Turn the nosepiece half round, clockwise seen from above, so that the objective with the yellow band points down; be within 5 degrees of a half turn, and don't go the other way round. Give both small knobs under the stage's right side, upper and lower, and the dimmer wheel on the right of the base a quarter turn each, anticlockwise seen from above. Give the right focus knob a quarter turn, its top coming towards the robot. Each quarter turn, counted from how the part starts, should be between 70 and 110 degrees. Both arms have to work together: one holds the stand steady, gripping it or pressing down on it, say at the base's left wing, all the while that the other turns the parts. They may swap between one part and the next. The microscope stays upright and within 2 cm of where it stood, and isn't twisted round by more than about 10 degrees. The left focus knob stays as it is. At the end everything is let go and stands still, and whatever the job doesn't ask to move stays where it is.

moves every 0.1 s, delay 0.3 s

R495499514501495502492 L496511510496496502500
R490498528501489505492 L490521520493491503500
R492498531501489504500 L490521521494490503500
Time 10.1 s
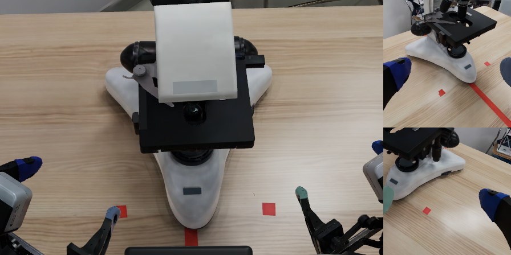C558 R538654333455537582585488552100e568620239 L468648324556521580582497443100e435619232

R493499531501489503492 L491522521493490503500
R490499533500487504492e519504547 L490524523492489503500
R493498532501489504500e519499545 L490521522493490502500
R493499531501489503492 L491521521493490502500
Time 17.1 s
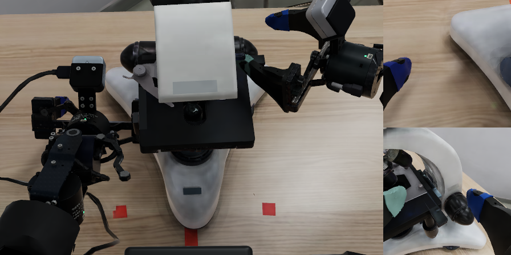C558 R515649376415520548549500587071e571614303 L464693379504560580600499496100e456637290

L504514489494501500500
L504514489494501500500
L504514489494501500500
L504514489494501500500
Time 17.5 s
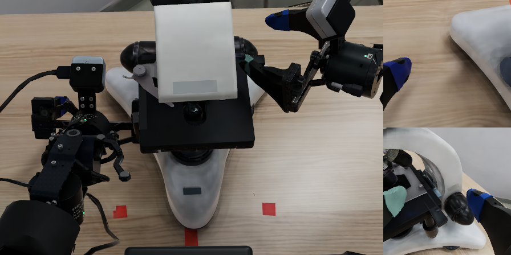C558 R515649376415520548549500587071e571614303 L464693380504559580600499496100e456637290

L504514489494501500500
L504514489494501500500
L504514488494501500500
L504514488494501500500
R497500502 L504514488495501500500
R495500504 L504514488495501500500
R492500504 L504514488494501500500
R491500503 L504514488494501500500
R493500502 L504515488494501500500
R493500503 L504515488494501500500
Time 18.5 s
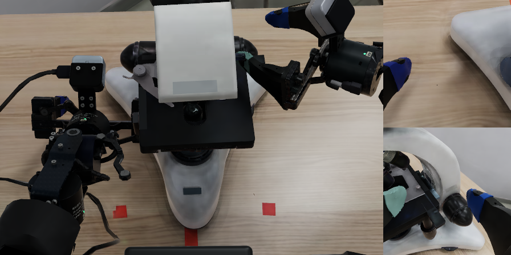C558 R515649377415519549550500587071e570614303 L464693380504559580600499496100e456637291

R493501503 L504515489494501500500
R491500504 L504515488494501500500
R491501503 L504514488494501500500
R493500502 L505515488494501500500
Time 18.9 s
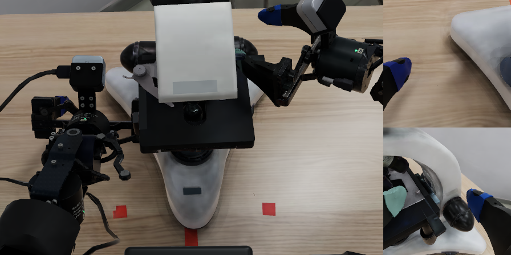C558 R513649378415519549550500587071e568615305 L464693380504559580600499496100e456637291

R493501500 L505515488494501500500
R492501499 L504515488494501500500
R490501497 L504515487494501500500
R491500497 L505514488494501500500
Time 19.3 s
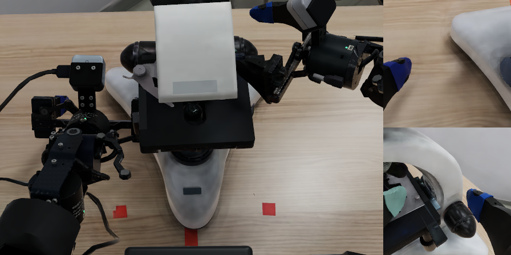C558 R511649379415519549550500587071e567615306 L464693380503559580600500496100e456637291

R493501494 L505515488494501500500
R494502492 L505515488494501500500
R494502490 L505514488494501500500
R493503488 L504514487494502500500
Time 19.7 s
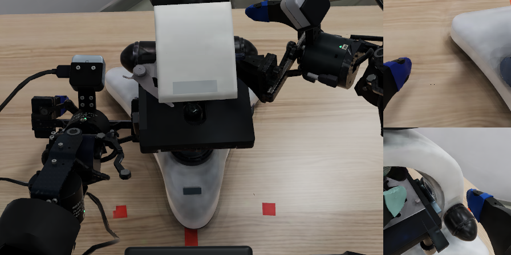C558 R509649380416520550551499586071e567615305 L464693380503559580600500496100e456637291

R492502490 L504514488494502500500
R492502489498498501500 L504515488494501500500
R492503487 L504516488495501500500
R491503485499497502500 L504515488495502500500
